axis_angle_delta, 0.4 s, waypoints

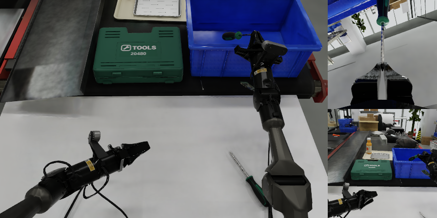R 746 -318 287, 98 -3 20, -4 94 34, 5. L 390 45 199, 48 -87 -12, 33 31 -89, 54. Camera 1 1 883, 61 -2 -79, -3 -100 1

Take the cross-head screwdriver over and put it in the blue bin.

right position: 0.5 -0.2 -1.8; rotation: 0.00 1.00 0.05 1.1; gripper: 0.0
left rotation: -0.69 -0.63 -0.35 0.1; gripper: 5.4
